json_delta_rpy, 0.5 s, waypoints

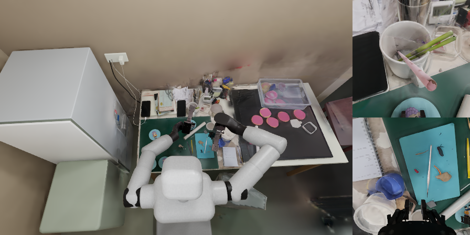R 396 -255 130, 1 1 -100, 28 96 1, 21. L 586 -104 24, 56 -19 -81, -31 -95 0, 27. Camera -90 19 1364, 48 -1 -88, -6 -100 -2

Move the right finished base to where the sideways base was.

{"right": {"position": {"x": 0.2, "y": -0.3, "z": 0.2}, "rotation": {"roll": 0.1, "pitch": 0.0, "yaw": 0.1}, "grip": 0.29}, "left": {"position": {"x": -0.9, "y": 4.4, "z": 8.6}, "grip": 0.33}}
